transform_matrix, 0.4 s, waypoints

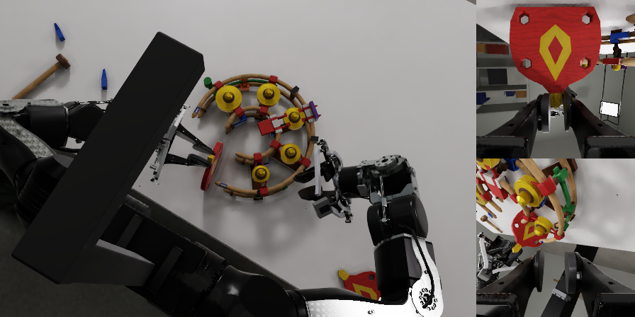R 251 -118 128, -36 66 -66, -49 -73 -47, 26. L 202 68 114, 20 -96 -19, 98 21 -1, 16. Camera 38 -107 1193, 18 11 -98, 53 -85 0
right matrix: 0.793 -0.493 -0.359 0.251 -0.156 -0.733 0.662 -0.118 -0.589 -0.469 -0.658 0.128; gripper: 0.026
left matrix: -0.045 0.978 0.202 0.202 0.181 0.207 -0.961 0.068 -0.983 -0.007 -0.186 0.114; gripper: 0.016

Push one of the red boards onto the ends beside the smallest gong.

right matrix: 0.784 -0.416 -0.461 0.253 -0.145 -0.844 0.517 -0.093 -0.604 -0.338 -0.722 0.074
left matrix: -0.035 0.978 0.203 0.205 0.173 0.206 -0.963 0.066 -0.984 0.001 -0.176 0.116; gripper: 0.000
